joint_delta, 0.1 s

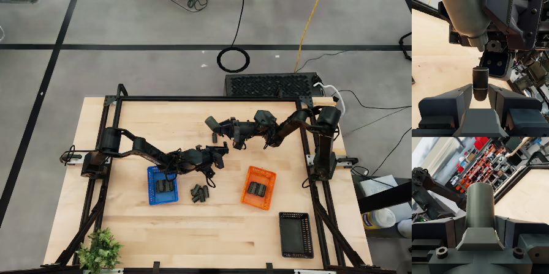R joints -28 113 33 81 -28 -132, 143 -27 151, 1 100 0, 68 -1 -74, 38. L joints 2 124 55 54 -28 127, 77 -64 92, 47 -85 -23, -52 -48 70, 20. Camera -292 8 1031, 41 0 -91, 0 -100 0

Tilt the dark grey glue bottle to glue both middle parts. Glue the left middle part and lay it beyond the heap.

R509515488527508500462 L500500500500500500480
